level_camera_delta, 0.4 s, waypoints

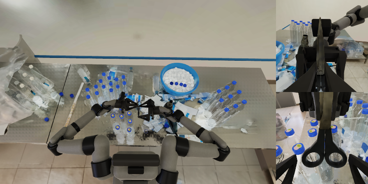R 30 998 443, -97 25 4, 7 11 99, 81. L 8 933 455, 100 -2 -9, -9 -12 -99, 11. Camera 1229, 1 86 51, 100 -2 0

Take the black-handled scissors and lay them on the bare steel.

R507497499499500499501 L475496502501500500490
